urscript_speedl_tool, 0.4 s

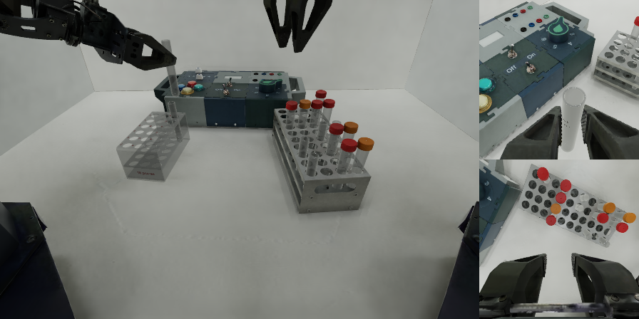R 73 78 397, -1 100 1, 48 1 -88, 29. L -130 111 447, 70 44 56, 62 1 -79, 13. Camera 313, -1 60 80, 100 2 0

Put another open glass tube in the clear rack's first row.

speedl(in_tool([0.096, 0.074, 0.073, 0.01, 0.00, 0.21]), a=5) # right
rq_move(144) # right
speedl(in_tool([-0.029, -0.097, -0.002, -0.08, 0.02, 0.03]), a=5) # left
rq_move(255) # left
